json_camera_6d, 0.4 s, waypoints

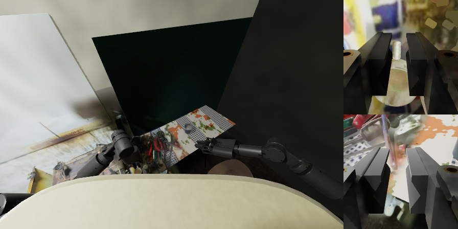R 158 176 689, -69 7 72, 54 -61 58, 14. L -217 321 734, 1 68 73, 91 -31 27, 12. Base. Camera 771, 0 -68 -73
{"right": {"position": [0.158, 0.176, 0.689], "rotation": [-0.485, -0.785, -0.384, 0.537, -0.614, 0.578], "gripper": 0.014}, "left": {"position": [-0.217, 0.321, 0.734], "rotation": [-0.411, -0.663, 0.626, 0.912, -0.305, 0.275], "gripper": 0.012}, "base": [0.000, 0.000, 0.000]}

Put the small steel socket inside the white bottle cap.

{"right": {"position": [0.158, 0.176, 0.689], "rotation": [-0.485, -0.786, -0.384, 0.537, -0.614, 0.578], "gripper": 0.015}, "left": {"position": [-0.217, 0.323, 0.736], "rotation": [-0.409, -0.663, 0.627, 0.913, -0.305, 0.272], "gripper": 0.012}, "base": [0.000, 0.000, -0.005]}
